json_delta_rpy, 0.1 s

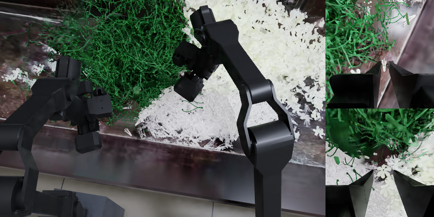R 423 -31 37, 4 14 -99, 89 -45 -2, 37. L 258 231 18, 11 -19 -98, -93 -37 -3, 14. Camera 2 1 817, 38 6 -92, 15 -99 0

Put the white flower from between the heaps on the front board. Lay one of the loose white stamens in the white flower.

{"right": {"position": {"x": 0.3, "y": -0.2, "z": -1.7}, "grip": 0.44}, "left": {"grip": 0.17}}
